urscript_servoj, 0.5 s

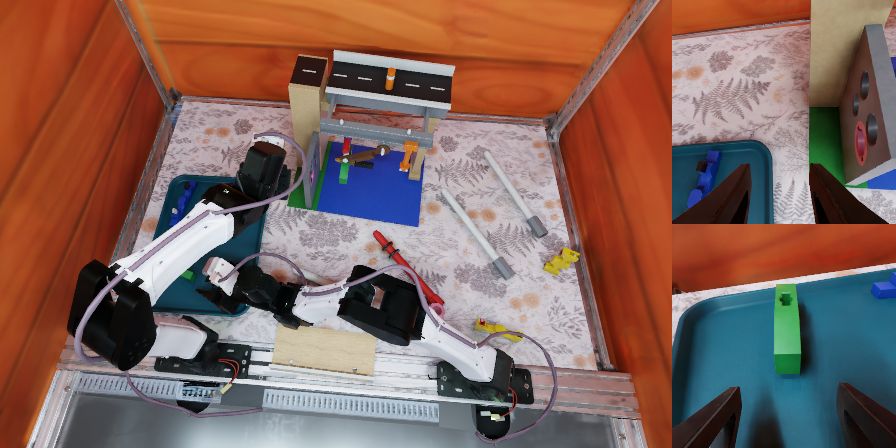R joints 77 144 88 40 0 0, 168 331 35, 24 93 -28, 97 -26 -1, 53. L joints -26 78 57 -19 -23 -11, 384 193 197, 80 4 -60, -3 -99 -10, 34. Camera -135 19 940, 47 2 -88, 8 -100 2
servoj([1.3405, 2.5169, 1.5364, 0.6969, 0.0029, 0.0066]) # right
rq_move(106) # right
servoj([-0.4563, 1.3558, 0.9888, -0.3287, -0.4005, -0.1856]) # left
rq_move(160) # left

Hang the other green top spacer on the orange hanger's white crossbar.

servoj([1.3408, 2.5087, 1.5440, 0.7037, 0.0035, 0.0029]) # right
rq_move(104) # right
servoj([-0.4563, 1.3557, 0.9876, -0.3287, -0.4021, -0.1893]) # left
rq_move(158) # left
